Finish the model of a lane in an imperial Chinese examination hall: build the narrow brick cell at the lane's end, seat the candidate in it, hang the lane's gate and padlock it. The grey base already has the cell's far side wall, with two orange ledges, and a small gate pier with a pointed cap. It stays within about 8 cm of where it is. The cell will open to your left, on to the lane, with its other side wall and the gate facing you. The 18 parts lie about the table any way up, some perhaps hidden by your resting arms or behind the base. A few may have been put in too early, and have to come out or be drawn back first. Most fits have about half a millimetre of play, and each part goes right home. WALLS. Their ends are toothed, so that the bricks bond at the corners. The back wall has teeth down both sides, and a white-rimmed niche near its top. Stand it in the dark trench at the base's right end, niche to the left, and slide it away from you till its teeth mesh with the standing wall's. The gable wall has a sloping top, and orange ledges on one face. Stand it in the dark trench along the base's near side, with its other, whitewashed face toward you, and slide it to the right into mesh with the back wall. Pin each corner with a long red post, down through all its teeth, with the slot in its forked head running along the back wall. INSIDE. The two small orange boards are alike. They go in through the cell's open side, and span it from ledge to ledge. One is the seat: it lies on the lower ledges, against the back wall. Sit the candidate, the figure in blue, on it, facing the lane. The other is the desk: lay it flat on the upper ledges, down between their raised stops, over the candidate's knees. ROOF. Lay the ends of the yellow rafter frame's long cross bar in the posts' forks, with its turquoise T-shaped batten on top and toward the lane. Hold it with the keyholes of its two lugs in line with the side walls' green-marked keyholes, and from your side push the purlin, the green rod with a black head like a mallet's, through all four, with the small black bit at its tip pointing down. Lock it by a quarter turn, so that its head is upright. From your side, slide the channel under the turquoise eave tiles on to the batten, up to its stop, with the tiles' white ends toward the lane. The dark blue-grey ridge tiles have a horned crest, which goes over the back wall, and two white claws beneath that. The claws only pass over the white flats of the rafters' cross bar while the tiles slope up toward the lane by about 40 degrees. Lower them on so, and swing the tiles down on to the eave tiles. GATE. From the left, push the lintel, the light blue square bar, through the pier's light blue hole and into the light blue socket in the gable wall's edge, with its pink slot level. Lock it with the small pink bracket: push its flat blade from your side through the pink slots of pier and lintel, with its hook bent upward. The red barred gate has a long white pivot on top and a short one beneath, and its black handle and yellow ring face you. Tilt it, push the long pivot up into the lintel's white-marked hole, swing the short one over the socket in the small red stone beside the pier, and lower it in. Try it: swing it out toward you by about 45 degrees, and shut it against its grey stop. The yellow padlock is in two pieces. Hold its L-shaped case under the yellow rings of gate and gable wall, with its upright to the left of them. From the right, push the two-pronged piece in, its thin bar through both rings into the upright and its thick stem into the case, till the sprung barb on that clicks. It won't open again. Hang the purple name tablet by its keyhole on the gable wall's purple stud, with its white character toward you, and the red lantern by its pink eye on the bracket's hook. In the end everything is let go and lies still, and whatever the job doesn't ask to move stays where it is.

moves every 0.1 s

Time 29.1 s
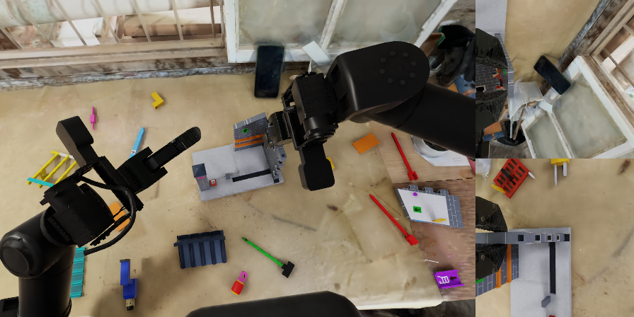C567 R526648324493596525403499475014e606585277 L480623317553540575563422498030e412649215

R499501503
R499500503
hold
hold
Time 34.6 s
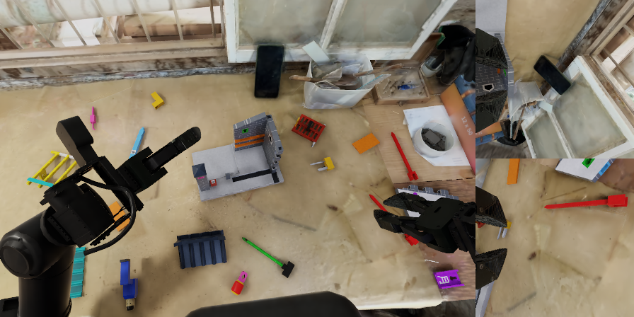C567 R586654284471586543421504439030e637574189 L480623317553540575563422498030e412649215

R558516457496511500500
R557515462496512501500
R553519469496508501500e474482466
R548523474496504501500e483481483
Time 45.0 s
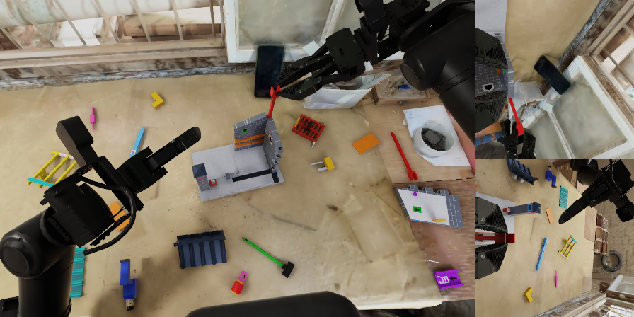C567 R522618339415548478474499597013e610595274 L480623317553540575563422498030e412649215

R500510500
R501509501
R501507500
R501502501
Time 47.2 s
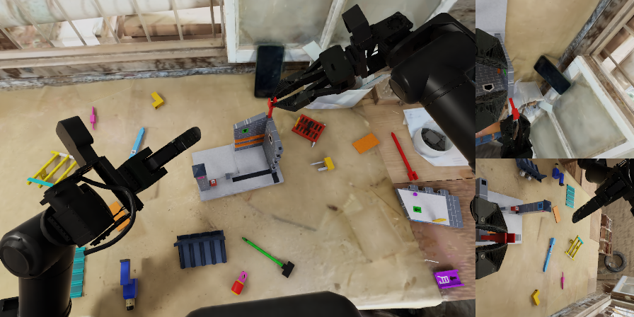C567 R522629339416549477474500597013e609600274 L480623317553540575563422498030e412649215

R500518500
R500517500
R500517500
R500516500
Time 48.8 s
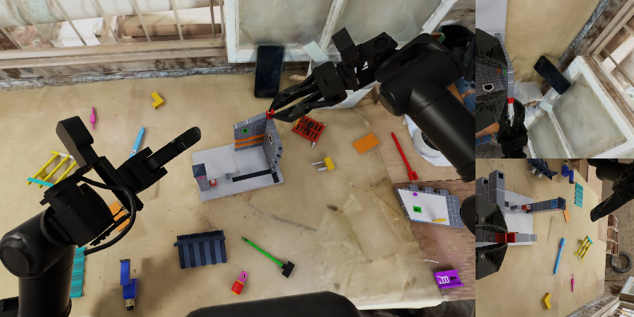C567 R522640339416550477474501597017e608604273 L480623317553540575563422498030e412649215

R499500500500500499510
R498496499
R498496499
R499497500
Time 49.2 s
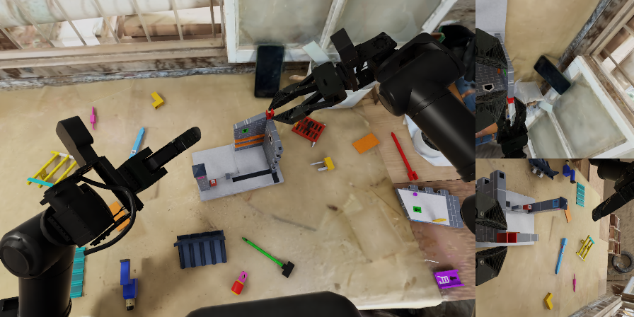C567 R522640339417551477474501597024e608603273 L480623317553540575563422498030e412649215

hold
R502497500
R505496501
R509494503
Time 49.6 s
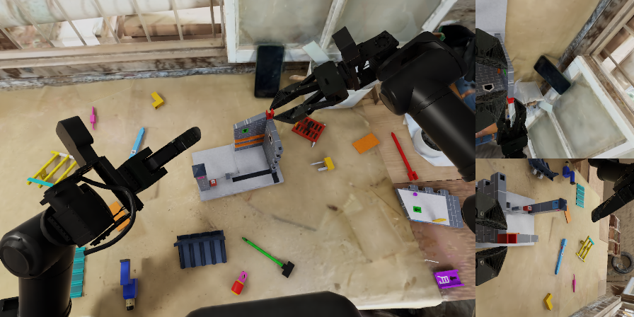C567 R523639339417551477474501597024e608603273 L480623317553540575563422498030e412649215

R512492504
R515490505
R516489505
R513491505
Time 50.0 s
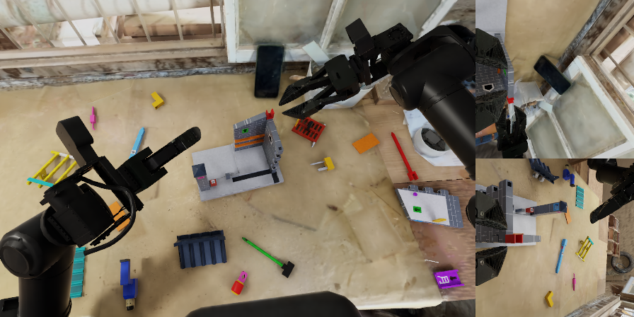C567 R528636340417551477474501597024e609602273 L480623317553540575563422498030e412649215

R509494504
R504497502
R502498501
hold
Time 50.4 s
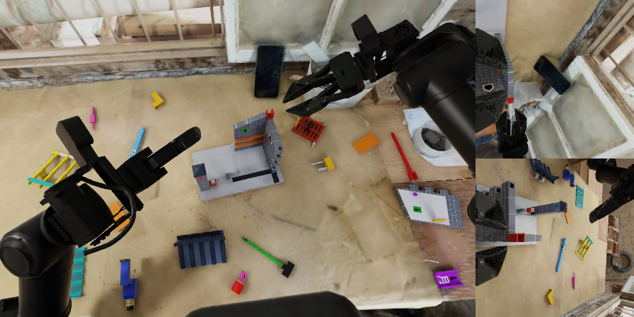C567 R530635341417551477474501597024e609601273 L480623317553540575563422498030e412649215

hold
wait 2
R504503500500501500540
R507507500499502499540
R521515496499505497540
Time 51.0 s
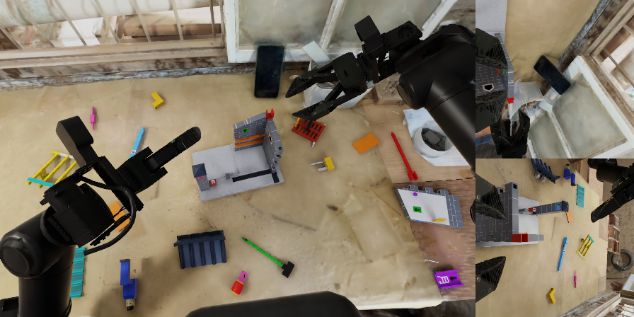C567 R532636341417551479476501597056e612601271 L480623317553540575563422498030e412649215

R533520492499507495540
R550526484498510492533
R558529479499511490522
R563528474500511489510
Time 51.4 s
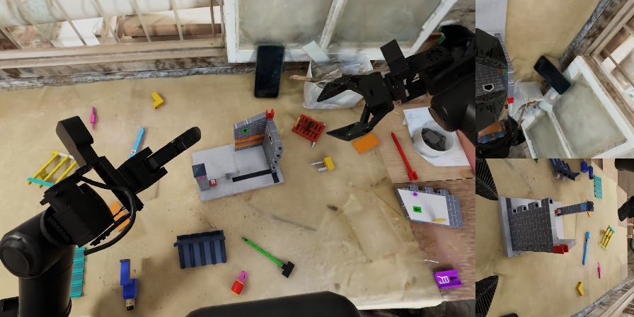C567 R551645335420560490489503599094e624599259 L480623317553540575563422498030e412649215

R564527471500510488500
R564526468499509487500e529489452
R563525468499508487500e524487454
R561524467499506488500
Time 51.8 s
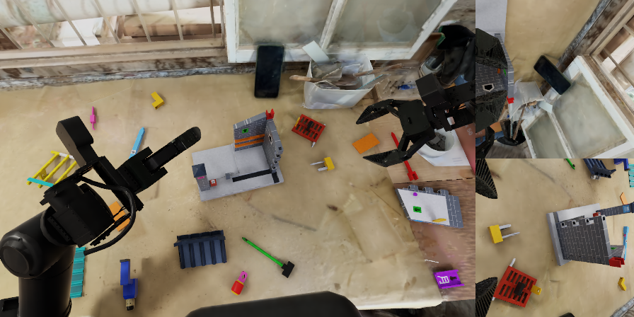C567 R576654324431573499501503600095e636593241 L480623317553540575563422498030e412649215

R562525466498505487500
R562525466498505486500
R560524465498504486500
R560523463498503486500
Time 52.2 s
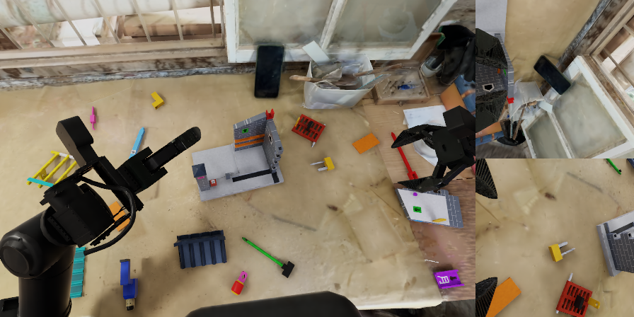C567 R600663311446584501508503600095e640585228 L480623317553540575563422498030e412649215

R559523462498504485500
R554521463499504485500
R548518464499504485500
R538514470499503487500e498474481
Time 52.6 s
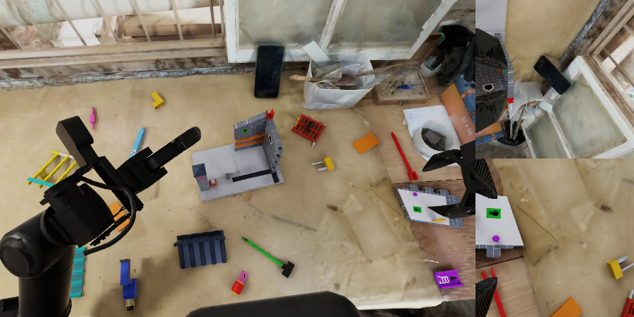C567 R621670299465593504514501599095e641577217 L480623317553540575563422498030e412649215

R531510474499503489500e497476486
R521508480499501492500
R513506486499501495500
R505503493
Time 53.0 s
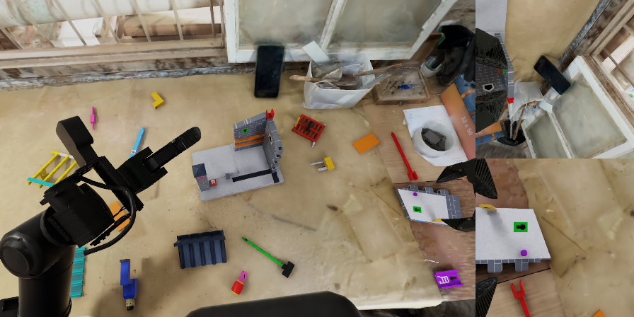C567 R628672293474596504516500599095e641571213 L480623317553540575563422498030e412649215

R502502496
R501502499
R500502499
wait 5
R498506500
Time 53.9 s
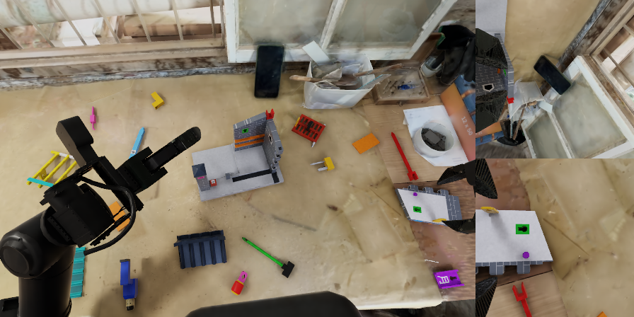C567 R628673292474597504516500599095e640571213 L480623317553540575563422498030e412649215

R496511501
R494516500
R494517500
R495516500
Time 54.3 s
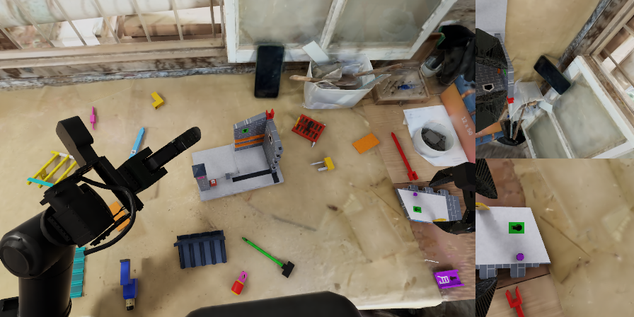C567 R626679292474597504516500599095e641573215 L480623317553540575563422498030e412649215

R496514500
R498510500
R499507500
R500503501499500500474
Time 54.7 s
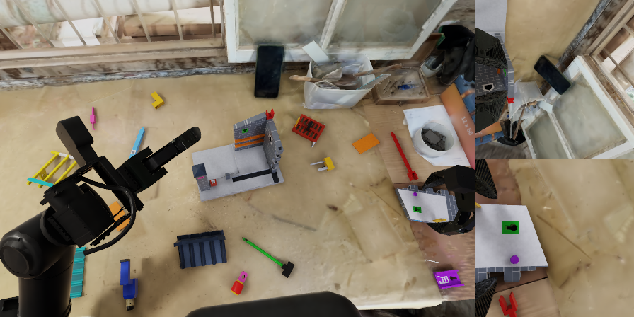C567 R625683292474597504516500599094e641575216 L480623317553540575563422498030e412649215

R500501500499500500474
R501500501500500500478
R501499501500500500487
R501499501500500500487
R500499500500500500486
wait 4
R500495500 L499500500502502500495
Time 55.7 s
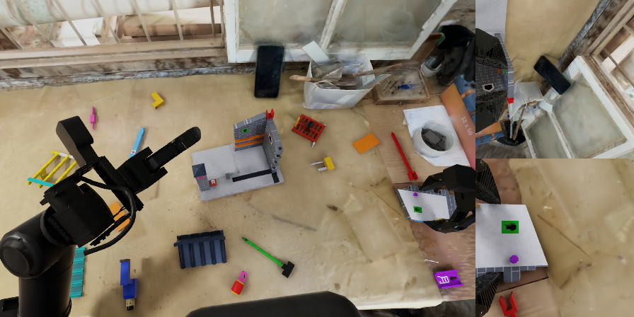C567 R625682292474597503516501599084e641575216 L481623316553540575563422497030e412649214

R500489500 L498500499503503500495
R498482502 L493498497507507498500
R497478502501501501490 L493494494511513497500
R481477504502502504490 L493487486506516497500
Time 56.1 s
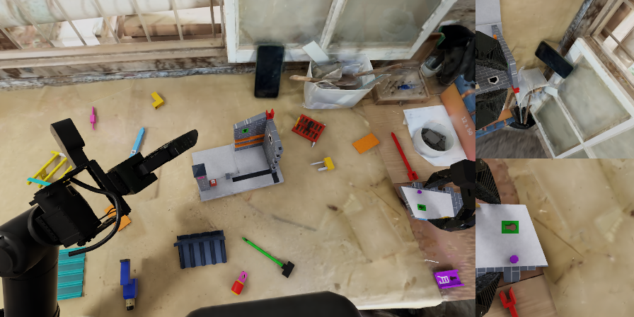C567 R623676292473596503517501599084e641572214 L480621314565531570558421480026e409647212

R469478505502503505490 L499476476502519496500
R452477508504503506490 L513476479498512498500
R444475510506503507490 L525484485493504501500
R438475509508502508490 L533492491496501498500
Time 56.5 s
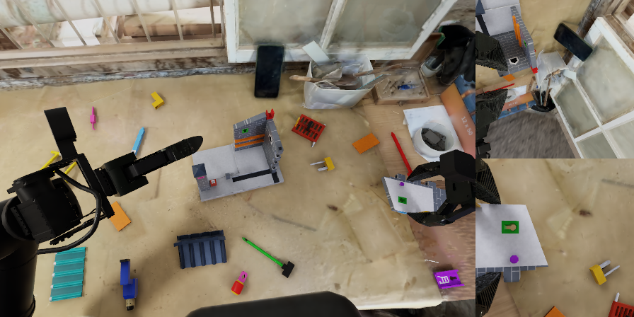C567 R604667295464593511522497598084e640570212 L486614307574532559553418478026e403641215

R439476508509502508490 L530496500501498494500
R438476507508502509490 L521498503502498492500
R438476508508502510490e499496501 L514499501501500494500
R437475509507502512490e500500506 L506500501
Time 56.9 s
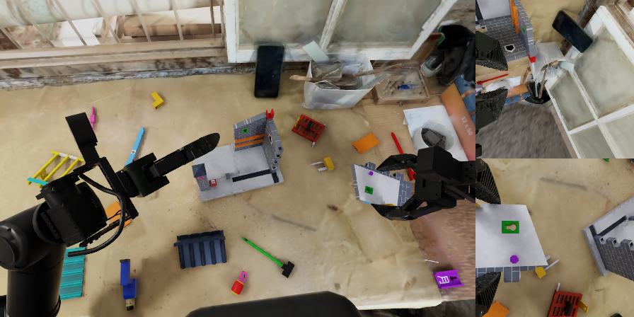C567 R579657299452585523527490596084e640569211 L492613308574526562548415478026e409646216

R438478505505501512490 L503499499
R438477507504501512490 L501499499
R436475508503501512490
R436473509502501511490 L501499499
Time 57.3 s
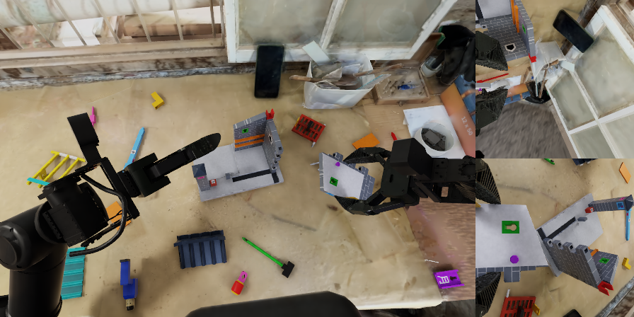C567 R555648301440575528533491594084e641575218 L493613308574526562548415478026e409647216

R435473509501501511490 L501499499
R434471510500501509490
R434470510499501508490
R434466511500501506490
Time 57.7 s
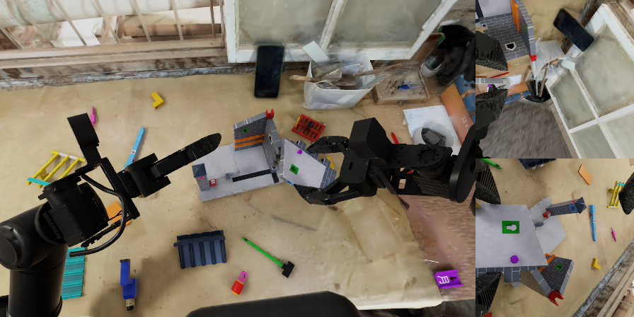C567 R531639304434569529538497592084e637588237 L493613308575525562547415478026e409647216

R436466511500501504490
R439466510500500502490e455533574
R445468509500500501490e451519566
R453472507500500502490
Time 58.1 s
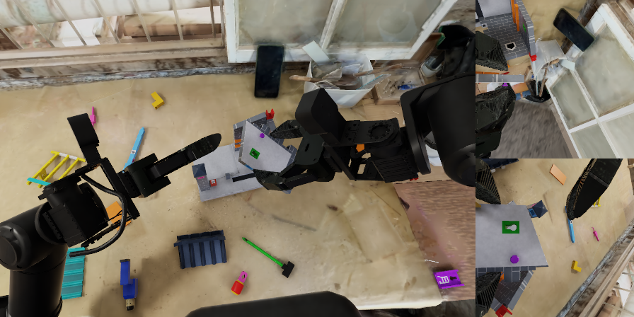C567 R510628308434568530541499591084e622598262 L493613308575525562547415477026e409647216

R465479505500500500490
R478487504
R485491503
R494496502
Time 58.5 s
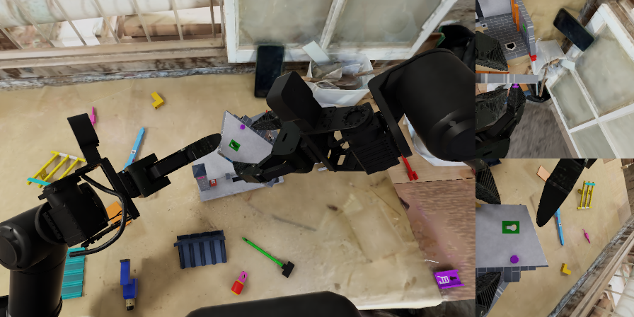C567 R501623309434569530541499591084e614596271 L493613308575525562547415477026e409647216

R498498500
hold
hold
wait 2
L504501503
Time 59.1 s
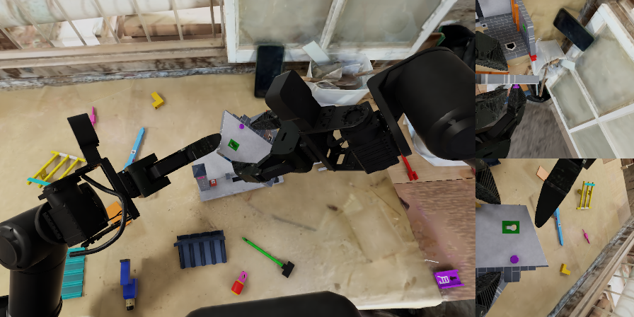C567 R501623309434569530541499591084e614595271 L493613308575525562547415477026e409647216

L507502506
L511502508
L511502509501499500500
L511502508
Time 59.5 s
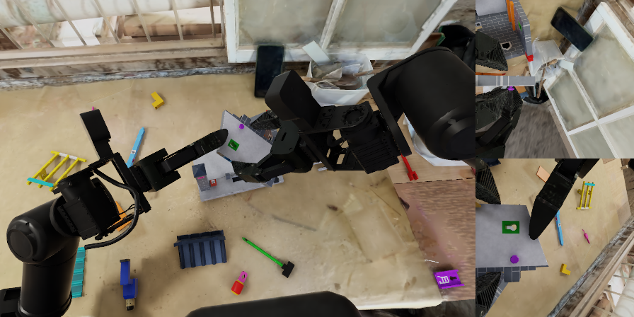C567 R501623309434569530541499591084e614595271 L496615312574525563548415477026e412648219

L511502506
L508501505
L506500504
L503500503500501499474
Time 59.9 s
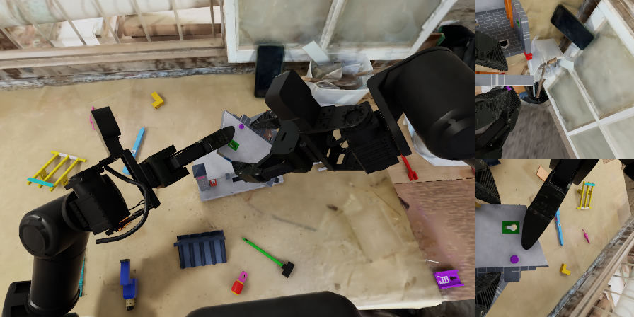C567 R501623309434569530541499591084e614595271 L499615313574524562547415477023e414649221

L502499501500501499474
L500500500500500500482
L500499500500500500487
L500499500500500500487
L500499500500500500487
hold
L500500500
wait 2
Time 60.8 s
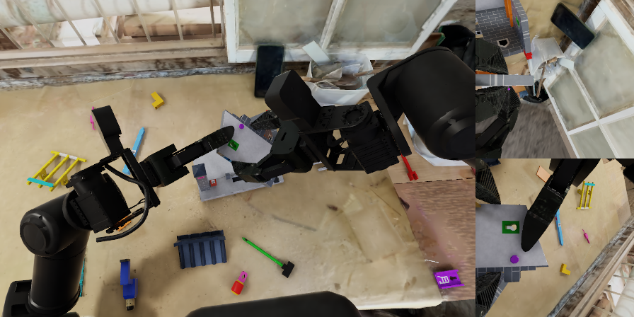C567 R501623309434569530541499591084e614595271 L499615314574524562547415477014e414649221

R500500500500501500514
R500500500500501500512
R500500500500500500510
R500500500500500500506
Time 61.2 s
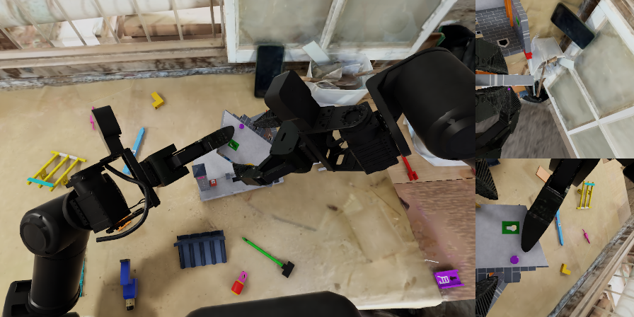C567 R501623309434569530541499591094e614595271 L499615314575524562547415477014e414649221

hold
hold
hold
hold
R502498499
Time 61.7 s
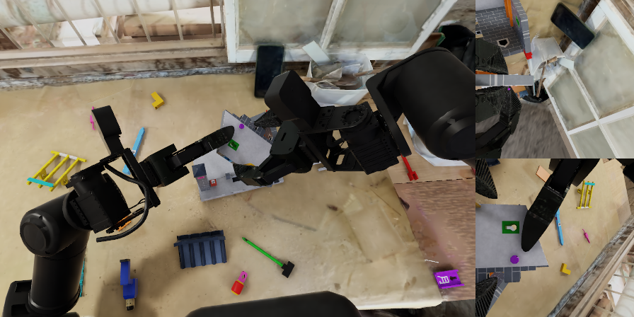C567 R501623309434569531542499591095e614595271 L499615314575524562547415477014e414649221

R505495498
R508491497
R511489496
R514485494
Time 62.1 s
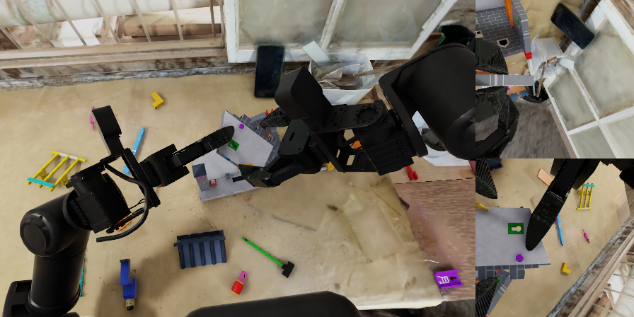C567 R505619307434569530542500591095e616593269 L499615314575524562547415477014e414649221

R516482493
R513485495
R509490497e509487492
R505496498e506491495
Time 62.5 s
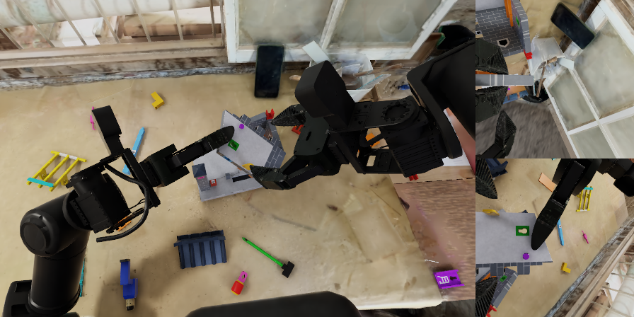C567 R509614305434569530542500591095e620589266 L499615314575524562547415477014e414649221

R503498501
hold
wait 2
L502500500501502501490
L503501500503505501490
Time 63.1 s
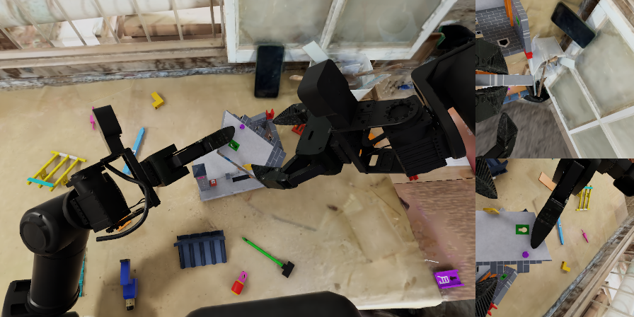C567 R509614305434569531542499591095e620588266 L500615313576524561547415475014e413648222

L506504501507512503490
L508507502509516505490
L509508504511521507490
L512508503512526508490
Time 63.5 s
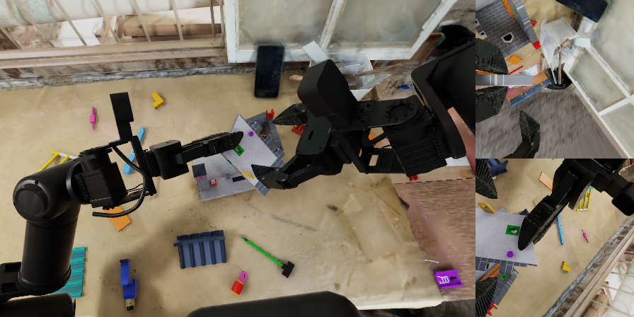C567 R509614305434569531542499591095e620588266 L504619313588522541542424451014e411643231

L504504502514522510490
L498498498516517510490
L495503496517514515490
L494510498517512520490e487470520
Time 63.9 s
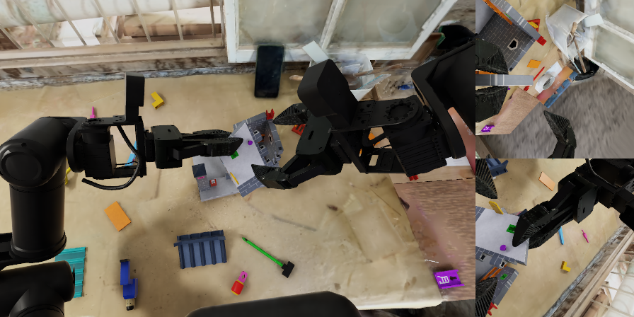C567 R509614305434569531542499591095e620588266 L503623312591534525540445427014e411634244

L501516502516513518490e486470518
L507525505515515517490
L516530507513515512490
L519532509513514508490
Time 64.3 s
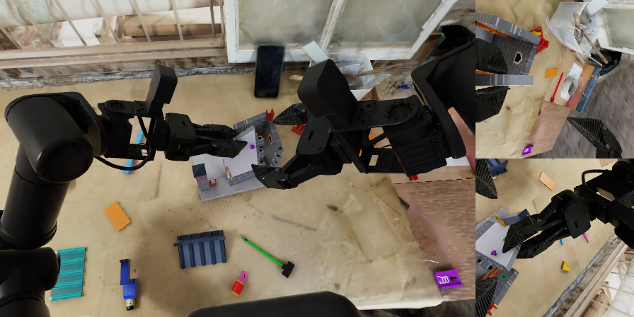C567 R509614305434569531542499591095e620588266 L506632316587547516533471410014e408626249

L517534508510511505490e496493502
L515530507507508502490
L509521506504505501490
L506514503502503500490
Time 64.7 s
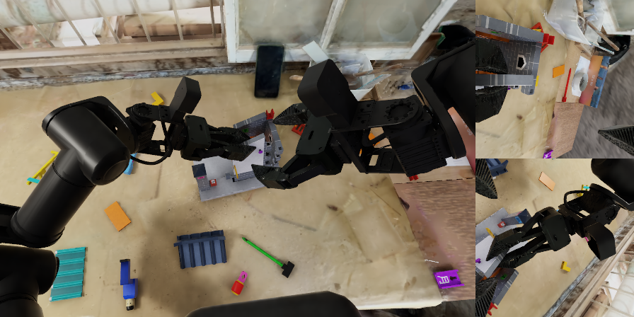C567 R509614305434569531542499591095e620588266 L511643319587548512524481405014e407625249

L503505502
L502502500
hold
hold
L501502500500499500490
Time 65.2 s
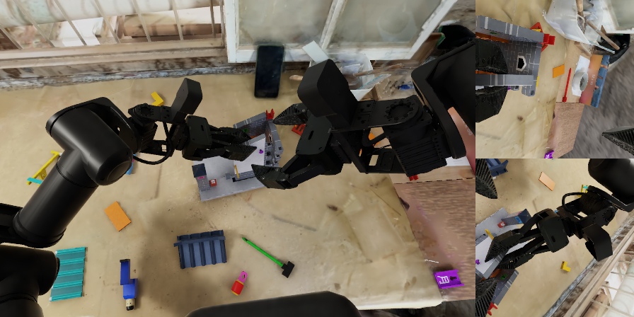C567 R509614305434569531542499591095e620588266 L512643319587548512524481405014e407625249

L501504501500498501490
L501504500
L501502500
L501503500
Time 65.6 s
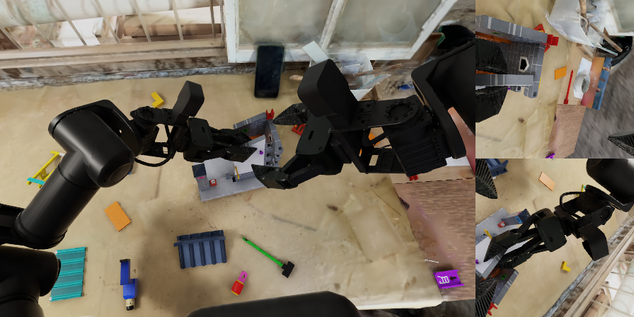C567 R509614305434569531542499591095e620588266 L512645319586549513525481405014e408626249

L501503500
L500503501
L500501502
L499501503
